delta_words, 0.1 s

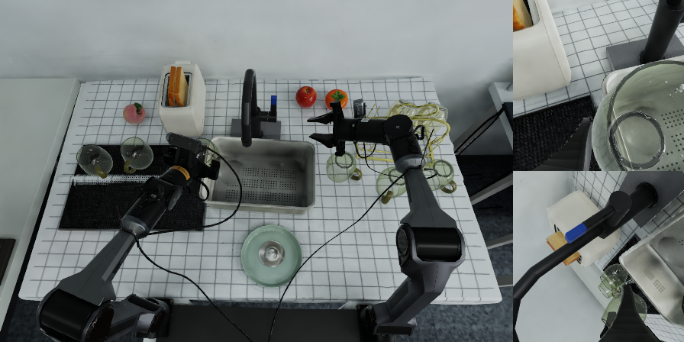R 140 697 454, -76 51 40, 19 76 -62, 38. L -168 730 391, 22 64 74, 95 3 -31, 89. Camera 937, -2 91 42, 100 2 0

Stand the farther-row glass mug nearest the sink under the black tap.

R left 10 up 5 away 14 tipnear 5 cw 4 tipleft 7 close 1 L right 29 up 9 near 9 tipaway 4 cw 2 tipright 3 close 41
